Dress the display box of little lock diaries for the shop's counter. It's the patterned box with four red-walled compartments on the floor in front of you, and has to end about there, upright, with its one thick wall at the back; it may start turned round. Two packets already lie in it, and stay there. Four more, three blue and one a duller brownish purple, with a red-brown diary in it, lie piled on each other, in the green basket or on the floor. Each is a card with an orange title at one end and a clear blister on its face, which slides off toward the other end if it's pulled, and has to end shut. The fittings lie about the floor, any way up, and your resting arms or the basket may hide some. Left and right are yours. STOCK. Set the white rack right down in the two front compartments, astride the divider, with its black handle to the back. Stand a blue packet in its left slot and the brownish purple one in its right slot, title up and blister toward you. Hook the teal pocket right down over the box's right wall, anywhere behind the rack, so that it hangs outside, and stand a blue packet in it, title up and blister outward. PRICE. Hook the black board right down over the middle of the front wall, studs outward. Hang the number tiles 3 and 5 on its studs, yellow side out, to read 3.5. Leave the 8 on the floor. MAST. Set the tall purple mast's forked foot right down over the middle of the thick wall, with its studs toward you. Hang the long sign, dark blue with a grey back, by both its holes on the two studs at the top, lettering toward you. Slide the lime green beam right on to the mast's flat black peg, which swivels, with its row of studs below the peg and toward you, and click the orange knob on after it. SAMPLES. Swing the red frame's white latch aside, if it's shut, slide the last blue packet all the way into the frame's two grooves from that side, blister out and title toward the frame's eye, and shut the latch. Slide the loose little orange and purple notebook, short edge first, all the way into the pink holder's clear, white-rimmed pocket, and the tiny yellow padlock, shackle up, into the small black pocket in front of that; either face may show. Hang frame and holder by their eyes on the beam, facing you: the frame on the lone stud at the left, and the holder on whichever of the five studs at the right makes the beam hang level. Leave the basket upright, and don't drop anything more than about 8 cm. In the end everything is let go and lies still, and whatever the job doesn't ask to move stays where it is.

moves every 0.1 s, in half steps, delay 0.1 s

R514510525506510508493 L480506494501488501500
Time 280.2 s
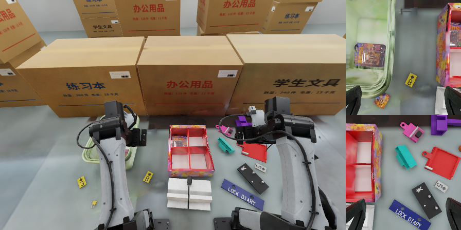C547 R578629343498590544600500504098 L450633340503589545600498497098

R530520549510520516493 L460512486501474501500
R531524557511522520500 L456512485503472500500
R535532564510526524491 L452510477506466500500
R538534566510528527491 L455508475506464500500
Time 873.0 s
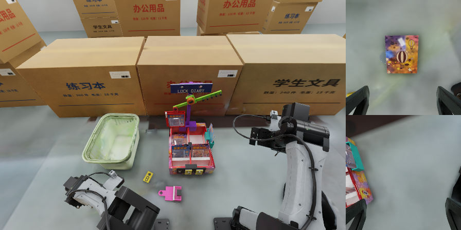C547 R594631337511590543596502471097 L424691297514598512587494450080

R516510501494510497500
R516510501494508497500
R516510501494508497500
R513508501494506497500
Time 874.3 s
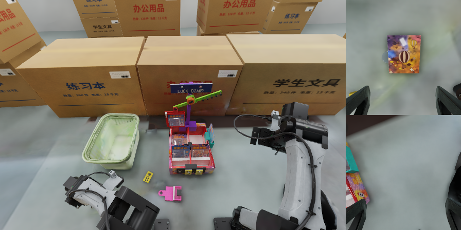C547 R596632337514591539594500467097 L423692297512598513587496451075

L504550507
L506542508
L511540506
L513536504
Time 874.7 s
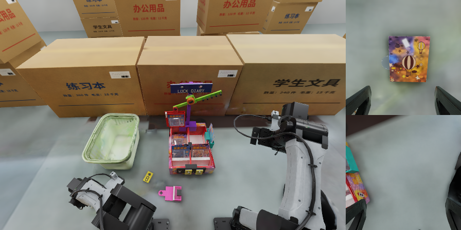C547 R596632337514591539594500467097 L422698298511598514587497451075

L513532504499502499500
L513528504
L513528501497502497500
L516528499
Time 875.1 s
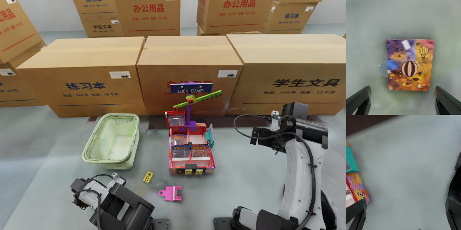C547 R596632337514591539594500467097 L423701299511598514587497452075

L517526497
L516520499
L514514500
L513512499
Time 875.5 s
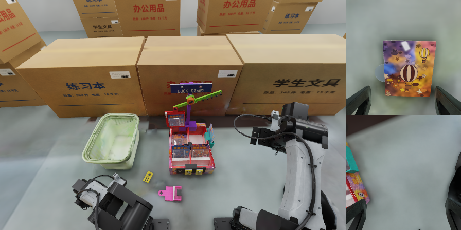C547 R596632337514591539594500467097 L423703299511598514588497452075

L516512496
L516512496496502496500
L516512496496502496500
L514510497
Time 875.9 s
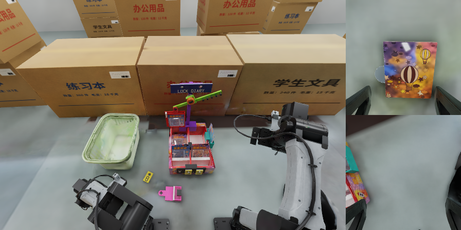C547 R596632337514591539594500467097 L424704299512598513587496451075

L508506497
L503502497
hold
hold
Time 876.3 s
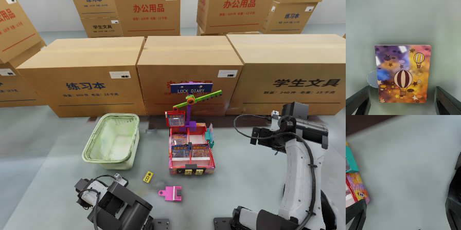C547 R596632337514591539594500467097 L425705299513598513587495451075

L513500490496500493466
L527500484493500487466
L528472480490500487482
L528444475487500487490
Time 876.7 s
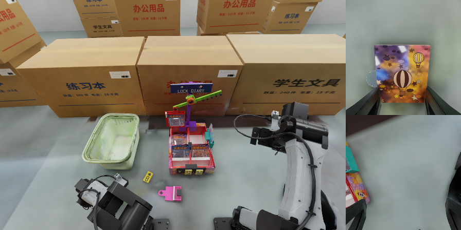C547 R596632337514591539594500467097 L426705298514598512587493451052

L532406467490510501490
L525378469494520520490
L535372470497532528490
L542378472496540527490
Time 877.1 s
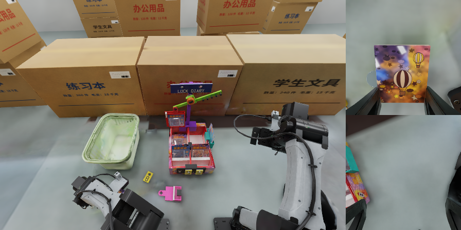C547 R596632337514591539594500467097 L428689296506599509584500446052

L545398480493546521490
L545410486493548521490
L544424496493550518490
L541430501496550518490
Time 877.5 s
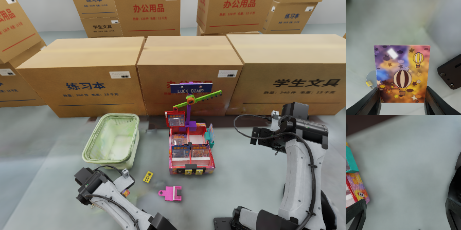C547 R596632337514591539594500467097 L435674296496600509569509428052

L538442510499550516490
L537450514500550514490
L538462521503550511490
L540468528504550510490
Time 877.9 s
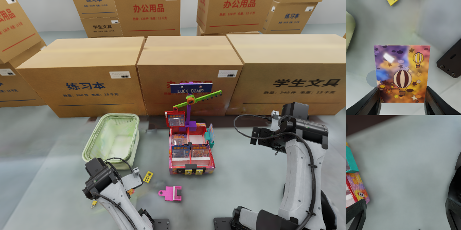C547 R596632337514591539594500467097 L443667300492599510546513412052

L542480537507548507490
L545488542507548504490
L550504547508544500490
L554518551508542494490
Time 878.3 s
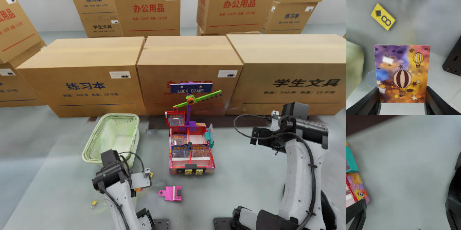C547 R596632337514591539594500467097 L452666306495599513519513403052

L541520541508530494490
L544532532504522487490
L550544530501518484490
L559556528497520480490
